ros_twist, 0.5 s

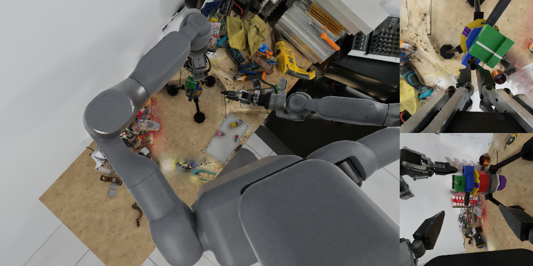R 376 -107 231, 57 75 -33, -7 -36 -93, 88. L 511 -28 229, -2 2 -100, 19 98 2, 11. Camera 172 95 1094, 11 -5 -99, -39 -92 0

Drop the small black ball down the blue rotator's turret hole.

right_twist: {linear: {x: 0.000, y: 0.000, z: 0.000}, angular: {x: 0.00, y: 0.00, z: 0.00}}
right_gripper: {position: 0.088}
left_twist: {linear: {x: 0.001, y: 0.001, z: -0.021}, angular: {x: 0.00, y: 0.00, z: -0.02}}
left_gripper: {position: 0.000}
